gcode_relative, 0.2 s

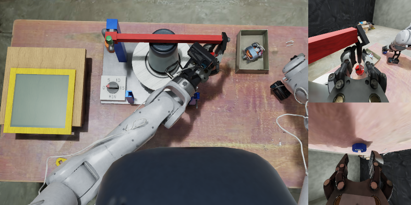R 516 -519 34, 36 -44 -82, 78 63 0, 63. L 503 -163 244, 76 -64 0, -64 -76 0, 15. Camera 188 23 1067, 17 0 -98, 3 -100 0

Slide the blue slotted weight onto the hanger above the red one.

T1 G91 G1 X-0.5 Y-0.6 Z-5.2 A0.0 B0.0 C0.0 S64.5
T2 G91 G1 X0.0 Y0.0 Z0.0 A0.0 B0.0 C0.0 S0.0
